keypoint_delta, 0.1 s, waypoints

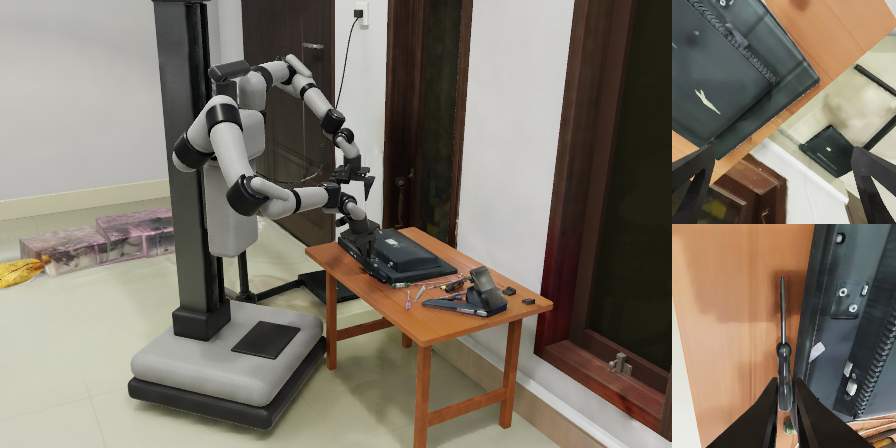R 88 748 1783, 23 96 13, 81 -26 52, 11. L 53 643 2028, 1 100 3, -95 0 31, 89. Camera 816, 0 34 94, 100 0 0

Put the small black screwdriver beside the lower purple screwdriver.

R495528512496500502503497507 L499501501501500499500499498
